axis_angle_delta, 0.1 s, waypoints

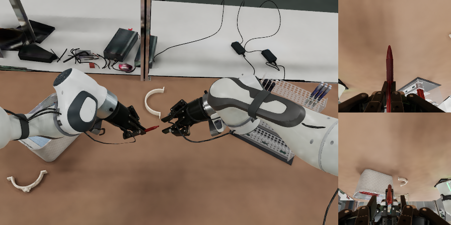R 477 -79 310, -3 75 -66, -100 -4 1, 44. L 478 5 269, 0 -62 -78, 100 -1 0, 9. Camera -10 -6 1097, 57 -9 -82, -3 -100 9

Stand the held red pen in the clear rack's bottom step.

right position: 1.3 2.0 -0.8; rotation: 0.84 -0.25 -0.49 1.4
left position: 1.2 -0.3 -0.6; rotation: -0.52 0.07 0.85 2.4; gripper: 0.0
